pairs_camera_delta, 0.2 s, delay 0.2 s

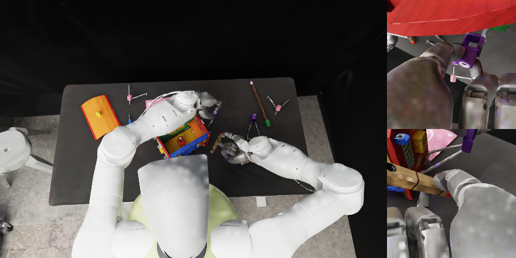R 121 37 1176, -75 -58 33, 37 -77 -52, 13, tips -38 -83 195, -36 -101 195, -20 -74 103, 1 -77 96, 20 -84 87. L 97 -70 1196, 34 47 82, 37 -86 34, 15, tips -42 81 196, -41 105 197, -20 74 102, 0 76 96, 18 82 86. Camera 1217, 1 -33 -94

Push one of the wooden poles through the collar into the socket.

R: position x=+0 y=+0 z=+0 rotation rx=+0.1 ry=+0.0 rz=+0.0 grip=-13 thumb thumb_x=+0 thumb_y=+0 thumb_z=+0 middle middle_x=+0 middle_y=+0 middle_z=+0 | L: position x=+2 y=+3 z=-1 rotation rx=+0.0 ry=+0.0 rz=-0.1 grip=-15 thumb thumb_x=+0 thumb_y=+0 thumb_z=+0 index index_x=+0 index_y=+0 index_z=+0 middle middle_x=+0 middle_y=+0 middle_z=+0
